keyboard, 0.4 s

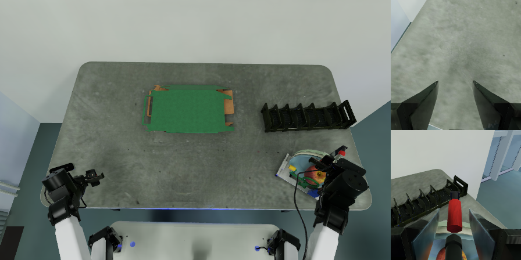R 482 696 243, 53 36 77, 83 -2 -56, 40. L -394 820 214, -21 77 60, 94 0 34, 48. Camera 959, 1 90 44, 100 -2 0

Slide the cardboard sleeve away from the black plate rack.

R> a1 w1 z4
